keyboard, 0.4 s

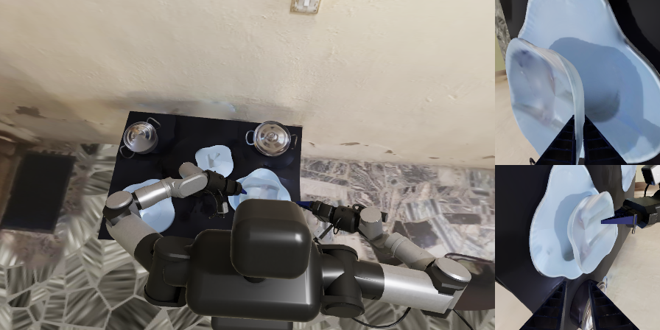R 205 1106 196, -77 56 30, -52 -83 20, 26. L -21 1177 257, 65 75 -11, -74 66 12, 9. Camera 1234, -1 95 31, 100 1 0

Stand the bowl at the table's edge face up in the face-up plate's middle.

L> d1 f9 x9
